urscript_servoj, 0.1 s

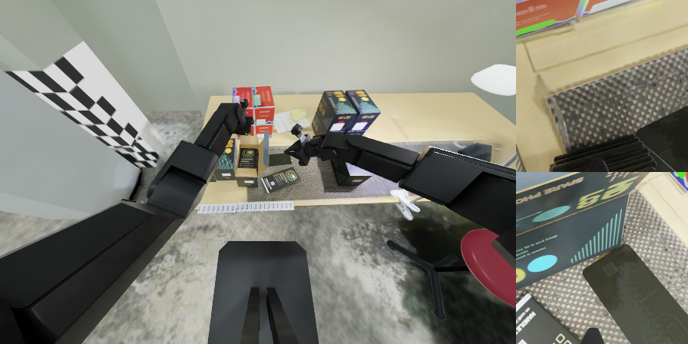R joints -45 40 73 -86 -52 17 24, 574 -87 164, 35 69 -64, 89 -45 1, 0. L joints 41 -4 -25 56 29 2 -71, 702 80 139, 31 -27 -91, -28 -94 18, 0. Torso joints 13. Base. Camera 217 26 627, 50 1 -87, 1 -100 0
servoj([-0.7918, 0.6904, 1.2668, -1.4966, -0.9084, 0.2997, 0.4189]) # right
rq_move(255) # right
servoj([0.7134, -0.0670, -0.4374, 0.9828, 0.5130, 0.0410, -1.2396]) # left
rq_move(255) # left
set_torso([0.013])
set_base([0.000, 0.000, 0.0000])

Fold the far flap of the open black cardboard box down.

servoj([0.6651, -0.0810, -0.4374, 1.0901, 0.5060, 0.0738, -1.2909]) # left
set_base([0.000, 0.000, 0.0001])
